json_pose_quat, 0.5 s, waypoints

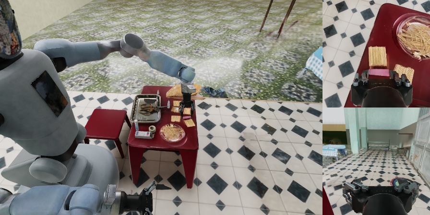R 543 -205 160, 96 15 -26, 16 -99 2, 103. L 618 378 10, 8 -25 -97, -96 -30 0, 60. Camera 521 -424 827, -7 73 -68, 100 9 0
{"right": {"position": [0.543, -0.205, 0.160], "rotation": [0.041, -0.790, -0.069, -0.608], "gripper": 0.103}, "left": {"position": [0.618, 0.378, 0.010], "rotation": [0.079, 0.798, -0.588, 0.106], "gripper": 0.060}}

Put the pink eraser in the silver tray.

{"left": {"position": [0.616, 0.377, 0.019], "rotation": [0.079, 0.799, -0.587, 0.103], "gripper": 0.019}}
